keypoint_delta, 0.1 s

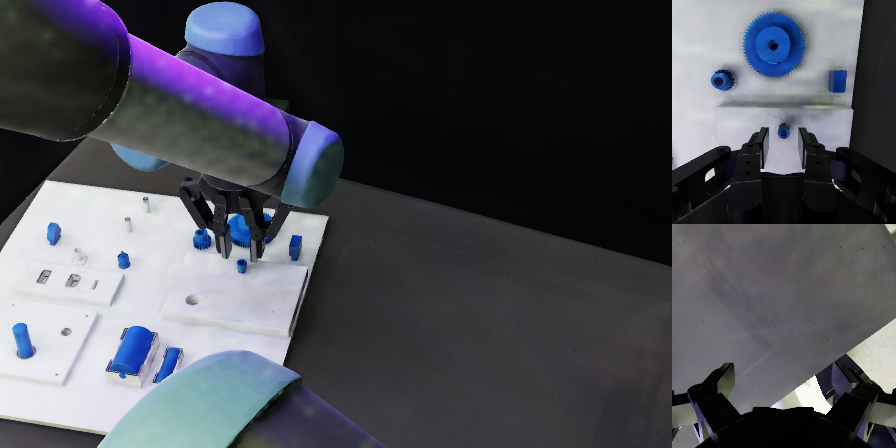R 316 601 571, -1 100 -1, 47 0 -88, 85. L -112 848 942, 0 100 0, 98 0 -19, 28. Camera 911, 0 66 76, 100 0 0

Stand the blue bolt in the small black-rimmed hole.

R500500500 L500519499495500501504500500
